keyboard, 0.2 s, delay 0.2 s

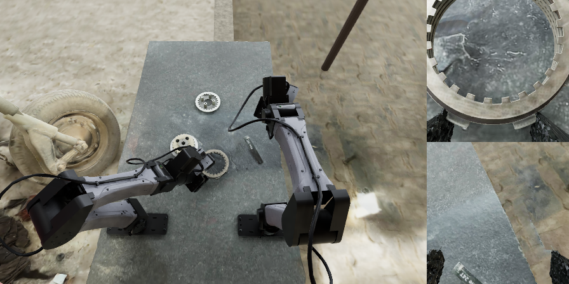R 214 655 460, 31 76 57, 88 0 -47, 84. L -48 820 306, 42 83 36, 64 1 -77, 59. Camera 842, 0 88 47, 100 0 0

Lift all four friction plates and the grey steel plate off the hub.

L> x13
